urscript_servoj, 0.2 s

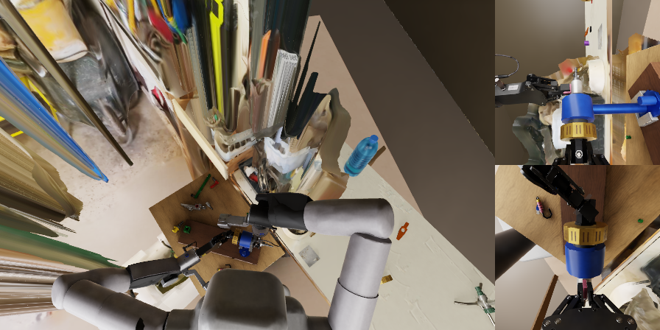R joints 124 10 -131 -108 116 53 5, 295 -24 121, -6 -3 -100, 97 -23 -5, 6. L joints -45 68 110 -107 41 7 47, 318 87 99, 58 -81 -1, -1 0 -100, 24. Camera 37 12 1202, 47 2 -88, 5 -100 1
servoj([2.1629, 0.1780, -2.2866, -1.8927, 2.0280, 0.9224, 0.0848]) # right
rq_move(235) # right
servoj([-0.7818, 1.1844, 1.9199, -1.8704, 0.7228, 0.1196, 0.8266]) # left
rq_move(168) # left

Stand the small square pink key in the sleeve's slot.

servoj([2.1642, 0.1780, -2.2862, -1.8952, 2.0286, 0.9215, 0.0818]) # right
rq_move(255) # right
rq_move(255) # left
